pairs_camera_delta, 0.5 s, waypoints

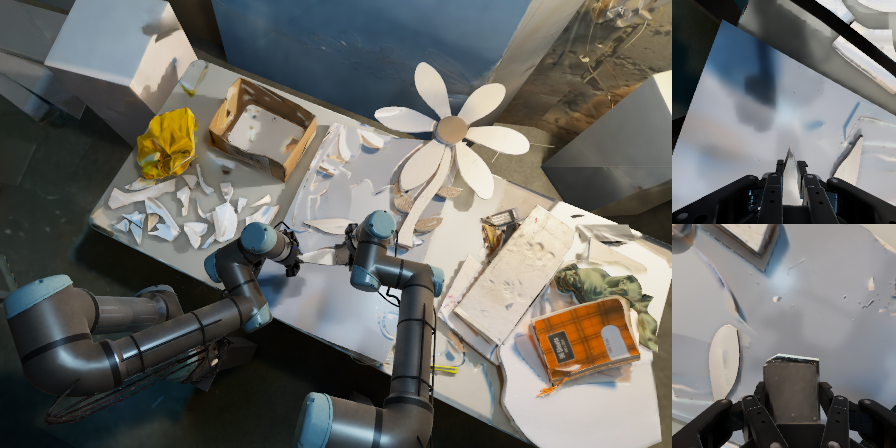R 35 93 1346, -25 30 92, 11 95 -28, 63. L -111 104 1323, 25 23 94, -6 -96 26, 18. Camera 1481, 1 -25 -97

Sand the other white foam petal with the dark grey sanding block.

R: position x=-84 y=+4 z=-16 rotation rx=-0.5 ry=-5.9 rz=+1.5 grip=-40 | L: position x=+0 y=+0 z=+0 grip=-18
